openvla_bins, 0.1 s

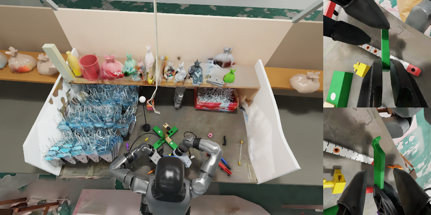R 61 341 1023, -36 77 53, -49 32 -81, 33. L 21 332 1043, 75 56 34, -59 81 -4, 10. Camera 1120, 1 -56 -83

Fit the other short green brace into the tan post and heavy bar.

127 130 129 128 128 128 104 128 128 128 128 128 128 0
